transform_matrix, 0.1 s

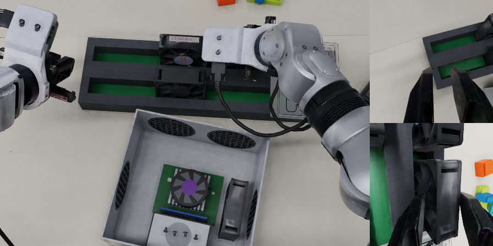R 454 -39 83, 44 29 -85, 89 -2 46, 34. L 385 219 154, 69 -23 -69, -31 -95 1, 17. Camera 89 35 721, 34 1 -94, 4 -100 0
right matrix: -0.120 0.888 0.443 0.454 0.956 -0.017 0.292 -0.039 0.267 0.459 -0.847 0.083; gripper: 0.034
left matrix: 0.657 -0.306 0.689 0.385 -0.205 -0.952 -0.228 0.219 0.725 0.008 -0.688 0.154; gripper: 0.017

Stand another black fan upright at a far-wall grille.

right matrix: -0.120 0.889 0.443 0.453 0.956 -0.017 0.292 -0.039 0.267 0.458 -0.848 0.086; gripper: 0.000
left matrix: 0.658 -0.306 0.688 0.385 -0.204 -0.952 -0.229 0.219 0.725 0.011 -0.689 0.154; gripper: 0.018
